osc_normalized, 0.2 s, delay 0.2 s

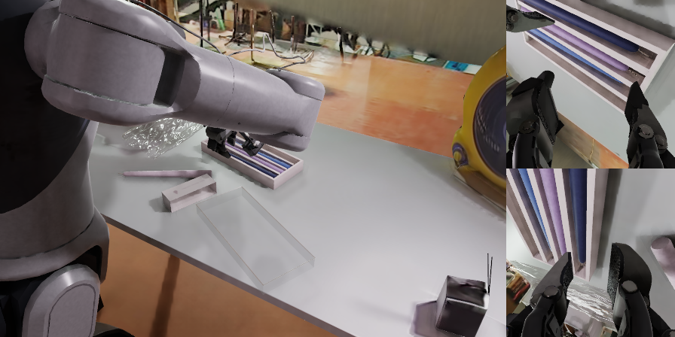R 462 -1 69, 39 15 -91, -92 4 -39, 33. L 516 93 107, -1 -64 -77, -6 77 -64, 60. Camera -254 -623 665, 66 49 -57, 60 -80 0

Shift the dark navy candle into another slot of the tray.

[0.057, -0.054, 0.001, 0.018, -0.013, -0.076, 0.44, -0.022, -0.002, -0.010, 0.036, -0.030, -0.082, 0.00]
